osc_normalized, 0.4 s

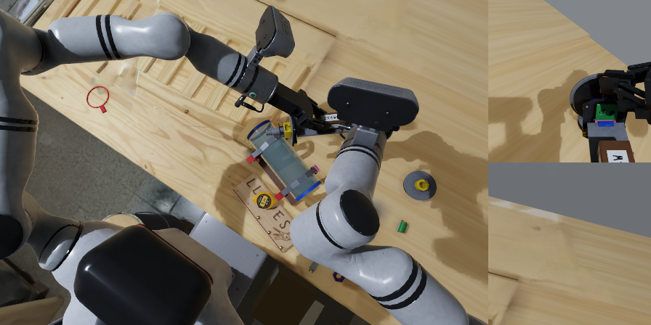R 513 -164 292, 81 -2 -59, 15 -96 23, 10. L 447 -83 266, 24 -78 -58, -74 -54 41, 30. Camera 228 -95 763, 11 19 -97, 54 -84 -10

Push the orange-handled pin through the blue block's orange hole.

[-0.005, -0.003, -0.014, 0.000, 0.000, 0.000, 1.00, 0.000, 0.000, 0.000, 0.000, 0.000, 0.000, 1.00]
